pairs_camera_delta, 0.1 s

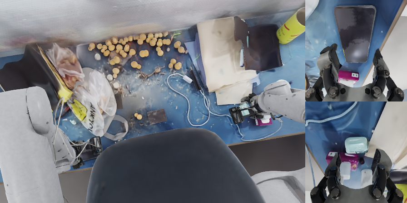R 429 30 972, 0 18 98, -28 -94 17, 74. L -316 231 951, 0 19 98, 26 95 -18, 75. Camera 1009, 0 -18 -98

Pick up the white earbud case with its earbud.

R: position x=+0 y=+0 z=+0 rotation rx=+0.0 ry=+0.0 rz=+0.1 grip=+1 | L: position x=-8 y=-26 z=-11 rotation rx=+0.3 ry=+3.0 rz=+7.6 grip=-3
